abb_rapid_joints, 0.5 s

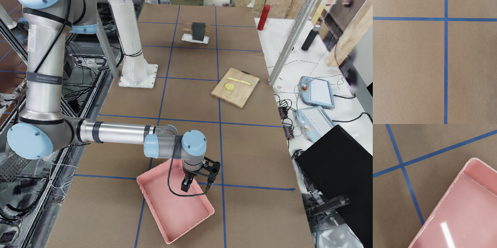R joints 90 -99 98 -89 132 20, 424 -847 192, -1 -4 -100, -35 -94 4, 87. L joints -92 -75 -106 -89 -138 1, 388 827 238, 2 -3 -100, 0 -100 3, 87. Camera 415 -1124 1006, -3 57 -82, 100 6 1
T_ROB_R: MoveAbsJ [90.5,-99.0,97.9,-88.7,132.2,20.3], vmax, fine, tool0;
T_ROB_R: g_MoveTo 87.2;
T_ROB_L: MoveAbsJ [-92.4,-75.4,-105.5,-89.0,-137.9,1.4], vmax, fine, tool0;
T_ROB_L: g_MoveTo 87.2;

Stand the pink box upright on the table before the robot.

T_ROB_R: MoveAbsJ [84.3,-94.8,88.5,-82.4,131.6,55.7], vmax, fine, tool0;
